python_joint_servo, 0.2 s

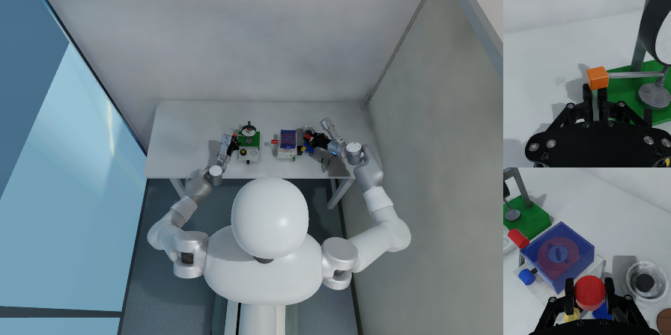R joints 56 51 -56 -77 55 26 31, 616 -197 161, 61 64 -47, 72 -69 0, 31. L joints -31 34 48 -80 -47 1 16, 646 169 75, 96 -23 -17, -24 -97 0, 5. Camera -165 26 1303, 46 3 -89, 7 -100 0
right.servo_j([0.982, 0.897, -0.976, -1.348, 0.955, 0.456, 0.535])
right.gripper.move(0.031)
left.servo_j([-0.533, 0.585, 0.843, -1.389, -0.812, 0.020, 0.281])
left.gripper.move(0.005)

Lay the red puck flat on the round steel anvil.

right.servo_j([0.977, 0.912, -0.942, -1.485, 1.012, 0.554, 0.419])
right.gripper.move(0.020)
left.gripper.move(0.004)
